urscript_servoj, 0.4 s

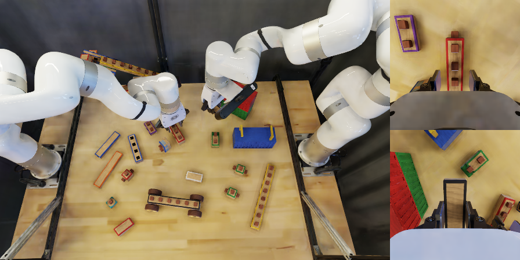R joints 199 3 -219 48 -4 50 -150, 152 -140 156, 1 0 -100, -68 73 0, 31. L joints 4 24 10 66 -7 41 -98, 127 23 61, 1 0 -100, 45 -89 0, 48. Camera -350 -63 988, 44 0 -90, -4 -100 -2
servoj([3.4680, 0.0563, -3.8233, 0.8349, -0.0675, 0.8687, -2.6248]) # right
rq_move(166) # right
servoj([0.0654, 0.4198, 0.1724, 1.1518, -0.1252, 0.7140, -1.7086]) # left
rq_move(118) # left

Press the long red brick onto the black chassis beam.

rq_move(200) # right
servoj([0.0684, 0.4613, 0.1664, 1.1481, -0.1389, 0.6685, -1.7001]) # left
rq_move(114) # left
